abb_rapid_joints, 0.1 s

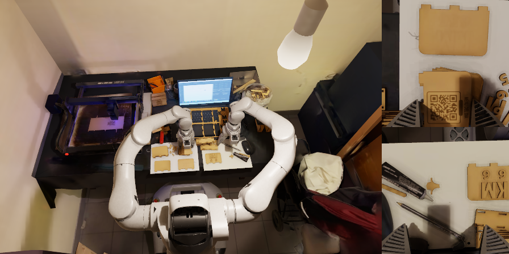R joints 37 -47 -129 -81 -19 53 48, 500 -272 81, -1 0 -100, 3 100 0, 102. L joints -27 4 129 -61 -5 -34 -54, 511 -8 34, -1 0 -100, -4 100 0, 67. Camera -165 7 1399, 52 -3 -86, -7 -100 0
T_ROB_R: MoveAbsJ [36.7,-46.7,-129.3,-81.5,-19.5,53.0,47.6], vmax, fine, tool0;
T_ROB_R: g_MoveTo 102.3;
T_ROB_L: MoveAbsJ [-26.6,3.8,128.6,-61.1,-5.1,-34.2,-54.5], vmax, fine, tool0;
T_ROB_L: g_MoveTo 66.9;

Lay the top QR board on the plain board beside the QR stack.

T_ROB_R: g_MoveTo 104.2;
T_ROB_L: MoveAbsJ [-26.6,3.7,128.6,-60.6,-5.2,-34.5,-54.6], vmax, fine, tool0;
T_ROB_L: g_MoveTo 63.9;
